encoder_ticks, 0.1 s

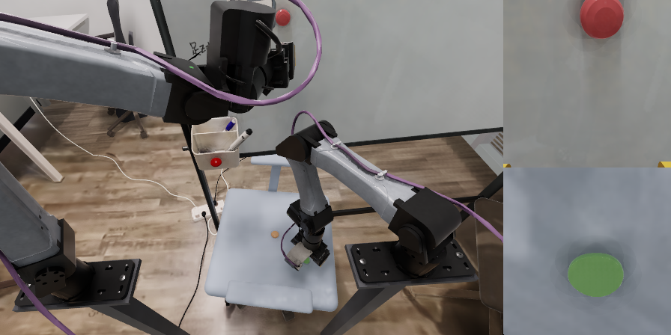R joints 30 184 65 30 0 -101, 184 -203 549, 0 0 -100, 76 65 0, 67. L joints -66 97 68 16 -47 -16, 307 -77 1203, 94 -31 -16, -29 -95 11, 53. Camera -166 -35 1418, 66 1 -75, -5 -100 -6
2391,4146,2785,2384,2049,902,67,1300,3157,2826,2227,1517,1866,53

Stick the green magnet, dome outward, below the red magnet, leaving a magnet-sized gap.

2394,4154,2793,2383,2048,904,67,1300,3157,2826,2227,1517,1866,54
